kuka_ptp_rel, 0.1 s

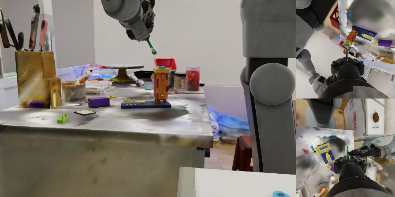R joints -120 -73 83 95 25 26 -38, 444 81 291, 0 46 -89, 8 89 46, 18. L joints 141 27 -75 -92 83 -6 -60, 436 96 272, -5 -95 -30, 86 11 -50, 8. Camera 256 1110 236, 17 -97 -18, -99 -17 0

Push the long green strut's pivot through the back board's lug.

R: PTP_REL {A1 -0.56, A2 0.54, A3 0.98, A4 0.02, A5 -0.35, A6 -0.28, A7 -0.95}
R: GRIP(25.3)
L: PTP_REL {A1 0.00, A2 0.06, A3 -0.02, A4 -0.02, A5 0.02, A6 -0.01, A7 0.07}
L: GRIP(0.0)
